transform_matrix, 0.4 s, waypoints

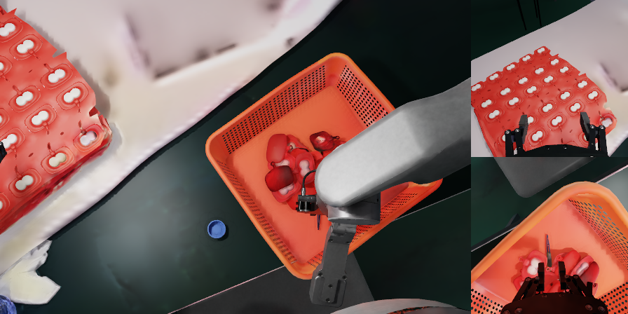R 226 -100 68, 0 0 -100, 46 89 0, 19. L 465 324 268, 80 -19 -57, -26 -96 -4, 71. Camera 179 68 989, 19 -8 -98, -38 -92 0
right matrix: -0.890 0.456 0.001 0.226 0.456 0.890 0.001 -0.100 0.000 0.001 -1.000 0.068; gripper: 0.019
left matrix: 0.544 -0.259 0.798 0.465 -0.183 -0.965 -0.189 0.324 0.819 -0.043 -0.572 0.268; gripper: 0.071

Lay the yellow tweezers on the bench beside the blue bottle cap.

right matrix: -0.903 0.430 -0.005 0.219 0.430 0.903 -0.005 -0.100 0.002 -0.007 -1.000 0.012; gripper: 0.018
